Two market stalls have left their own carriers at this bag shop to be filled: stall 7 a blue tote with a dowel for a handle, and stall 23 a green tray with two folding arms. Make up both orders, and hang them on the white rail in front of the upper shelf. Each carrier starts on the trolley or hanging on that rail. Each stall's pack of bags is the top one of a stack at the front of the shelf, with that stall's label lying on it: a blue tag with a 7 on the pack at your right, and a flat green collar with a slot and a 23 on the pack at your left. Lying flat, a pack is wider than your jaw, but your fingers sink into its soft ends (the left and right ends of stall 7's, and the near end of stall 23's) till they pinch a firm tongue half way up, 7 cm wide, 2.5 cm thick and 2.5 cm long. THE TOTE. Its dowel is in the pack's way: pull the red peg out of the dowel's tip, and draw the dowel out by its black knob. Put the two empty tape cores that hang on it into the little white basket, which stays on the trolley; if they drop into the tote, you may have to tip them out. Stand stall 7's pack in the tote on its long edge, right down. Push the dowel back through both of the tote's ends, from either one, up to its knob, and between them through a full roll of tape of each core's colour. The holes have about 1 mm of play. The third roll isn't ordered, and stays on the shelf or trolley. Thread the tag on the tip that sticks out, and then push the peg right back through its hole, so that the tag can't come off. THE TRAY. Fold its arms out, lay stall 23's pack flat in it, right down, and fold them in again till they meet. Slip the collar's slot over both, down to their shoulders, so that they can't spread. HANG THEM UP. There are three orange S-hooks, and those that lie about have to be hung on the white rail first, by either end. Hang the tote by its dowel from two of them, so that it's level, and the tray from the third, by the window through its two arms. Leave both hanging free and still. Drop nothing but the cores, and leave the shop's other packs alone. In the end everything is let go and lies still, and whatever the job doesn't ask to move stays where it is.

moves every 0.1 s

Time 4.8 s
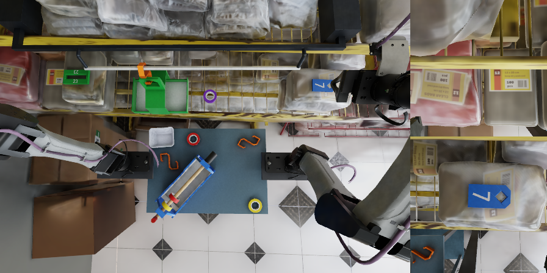C583 R588622294499589545600502498090 L351619317496587549600504500090

R503506504504501500500
R505513508509502499500
R509529512516503498500
R511537517522503497500
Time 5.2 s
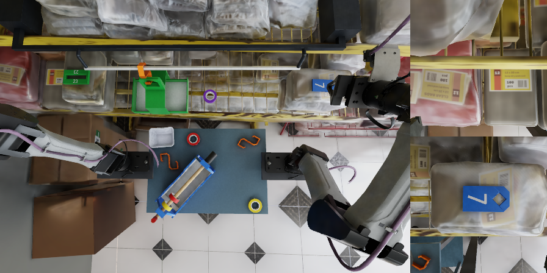C583 R589631295501587550600501495090 L351619317496587549600504500090

R508547515521501498500
R504551514518499498500
R502539514515497498500
R503525515513497498500
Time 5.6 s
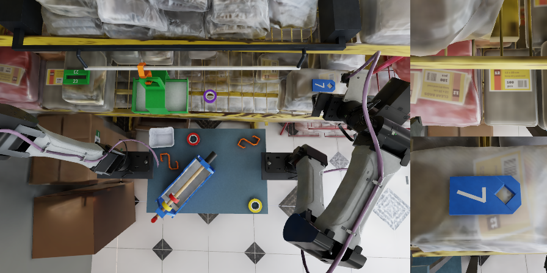C583 R590650294503580560600501493090 L351619317496587549600504500090

R504506516511498498500
R503496513509498498500
R501493509507498498500
R500495505505498499500
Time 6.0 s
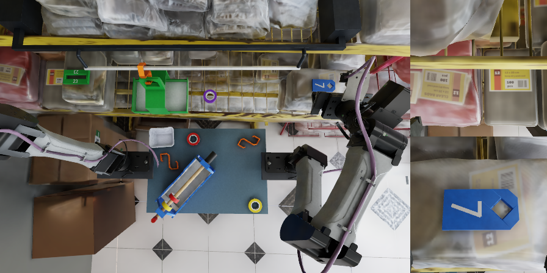C583 R591650297504576565600499494090 L351619317496587549600504500090

R499497503503499500500
R499499502
R499499502
hold
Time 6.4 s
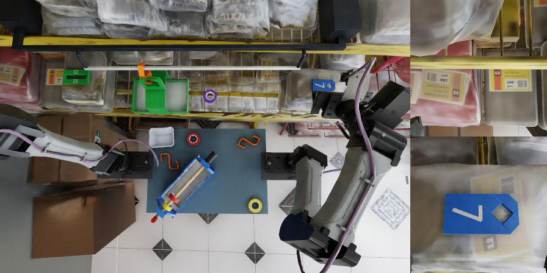C583 R591650298504575566600499495090 L351619317496587549600504500090

hold
hold
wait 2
R502507508
R504514516
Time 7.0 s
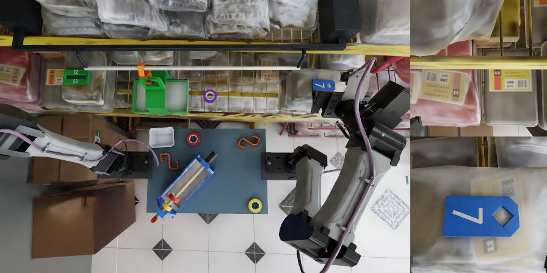C583 R591651299503574567600500496090 L351619317496587549600504500090

R504519521
R505519523
R506513520502502498500
R506508518502503498500
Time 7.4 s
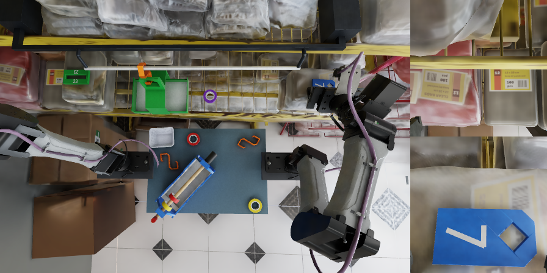C583 R591658304501576566600501497090 L351619317496587549600504500090

R505503513502503498500
R504502507
R504501503
R503502500
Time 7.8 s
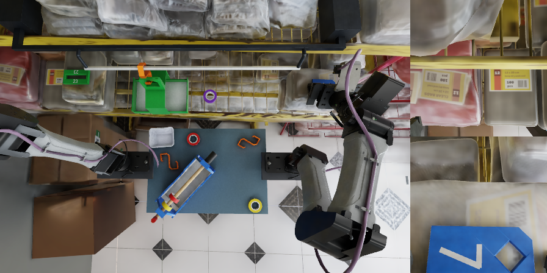C583 R592658307502574567600501497090 L351619317496587549600504500090

R502503499
R502503499
R501503499
R500502499
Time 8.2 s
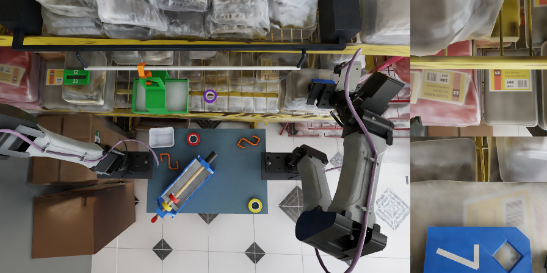C583 R592658307503575567600500495090 L351619317496587549600504500090

R500502499
R500502499
hold
R500501499500500500460
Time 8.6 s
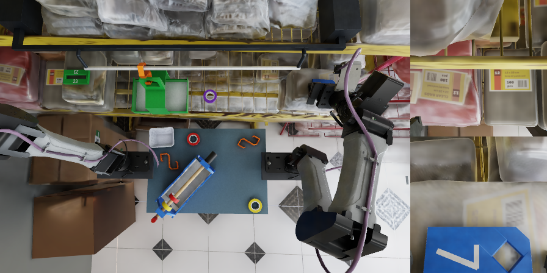C583 R592658307503574567600500495081 L351619317496587549600504500090

R499501499500500500460
R499502499499499500460
R499502499499499500460
R499502499499499500460
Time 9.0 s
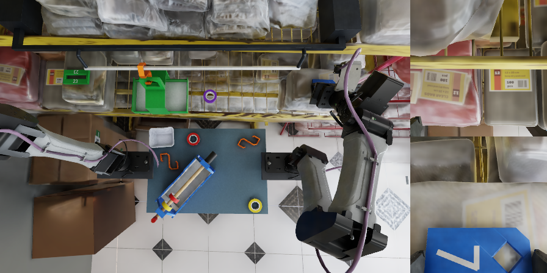C583 R592658307504574567600500495071 L351619317496587549600504500090

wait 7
R499492494 L507500490498498501500
R498483489499500501490 L515499479495497502500
R493476484499496500490 L532497464492492502500
R487470483500491498490 L545490455491487504500
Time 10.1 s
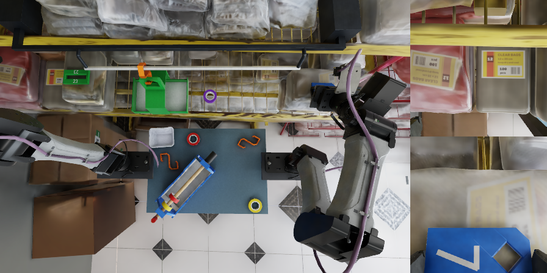C583 R591657303502577563600500497071 L357621310496590543600503503090

R471468483504476492490 L562491454491481503500
R457470481507463487490 L570496458491476502500
R445477481508450483490 L573506464493473501500
R440482481509443481490 L570512467494470501500
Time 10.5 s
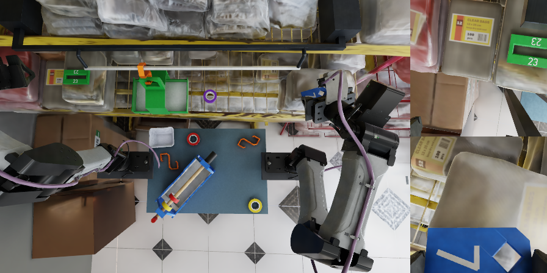C583 R579652297489576564594486532071 L382620298487593534598507518090

R441488483509441481490 L566515474496477503500
R442494484508440483490 L562513481498484506500
R442503481506440487490 L557511491500495508500
R441513478503441491490 L552508499501502510500
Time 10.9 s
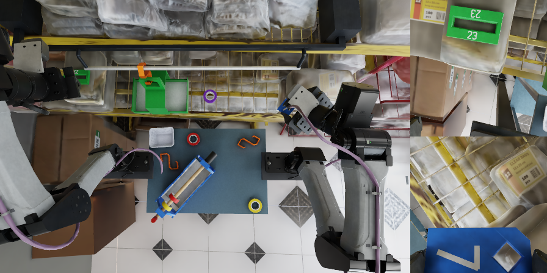C583 R560654290465579551553472580071 L408624294483593533598512516090

R441528472496443496490 L553503506503509510500
R443539468490447499490 L555500511504514510500
R446543468488451503490 L561499509505518509500
R446543470488455506490 L565499506505520508500
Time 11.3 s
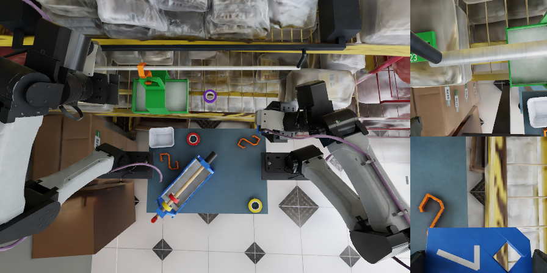C583 R544670277452587509498488599071 L431626296487591540597520488090

R444541472491457511490 L568499498505522506500
R441540475494458515490 L570499493504522505500
R443539471494460517490 L567502482502523503500
R445539467494461519490 L564504475500523502500
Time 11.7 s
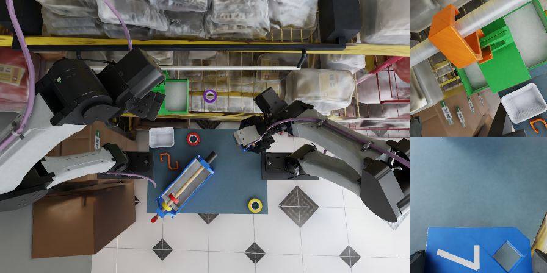C583 R531689264455584471453506588071 L457629290495591541586524456090

R452533472496468519490 L552513465495520502500
R458529478498474519490 L543518458491518503500
R469524490500485517490 L530527447483513503500
R477524496500492514490 L521536437477510504500
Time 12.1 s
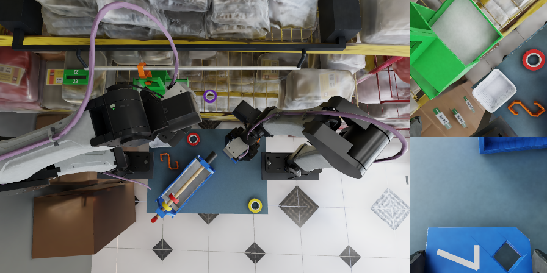C583 R523702255459579454431506572071 L472635276501595531572521434090

R484519501499498510490 L512541429475501504500
R486514502499499509490 L509541424476494503500
R486504503500500508490 L512535421482491500500
R489499502500500507490 L515530419486490498500
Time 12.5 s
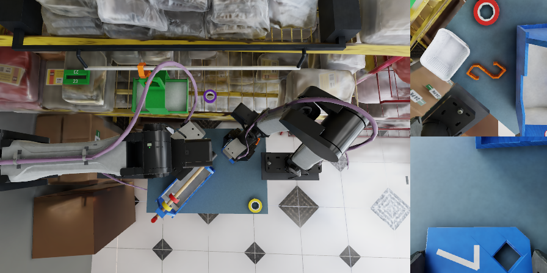C583 R521708255455576453430502571071 L475648251498599510569509428090

R493499502500500504490 L515526423490492497500
R494498501 L514525430492493497500
R495498501 L510520448494492498500
R495498501 L507515463496492498500
